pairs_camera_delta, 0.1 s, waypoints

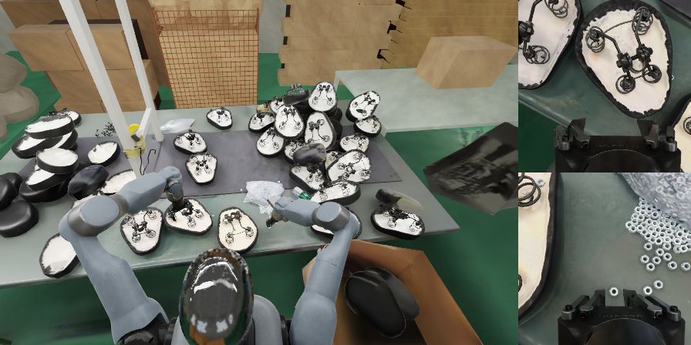R 61 306 1376, -21 49 85, 80 -41 43, 25. L -377 223 1177, -5 67 74, 80 -42 43, 75. Camera 1224, 2 -70 -71

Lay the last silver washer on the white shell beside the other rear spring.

R: position x=+1 y=+3 z=+3 rotation rx=+0.1 ry=+0.1 rz=+0.0 grip=+1 | L: position x=+0 y=+0 z=+1 rotation rx=-0.5 ry=+0.6 rz=+0.1 grip=+1
